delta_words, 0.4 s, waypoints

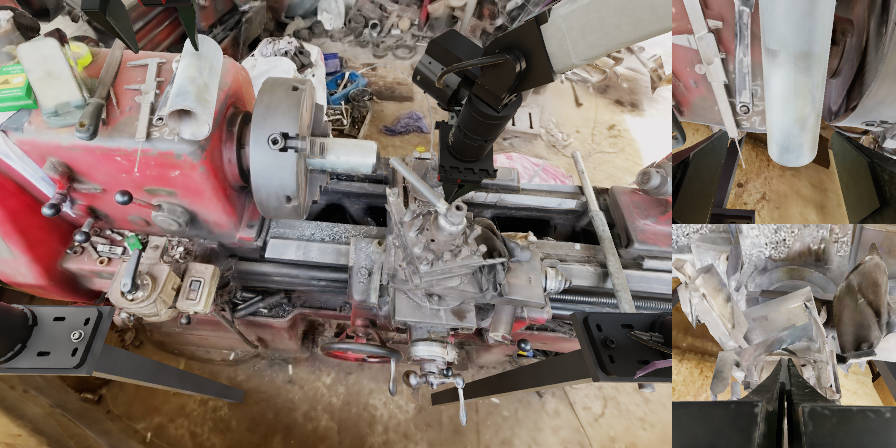R 187 438 324, 5 98 20, 99 -2 -13, 0. L -251 267 477, -3 94 33, 100 1 6, 84. Camera 412, 0 85 52, 100 0 0

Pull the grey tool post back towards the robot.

R up 70 away 4 tipnear 2 ccw 1 tipleft 1 L up 2 away 1 tipaway 0 open 2
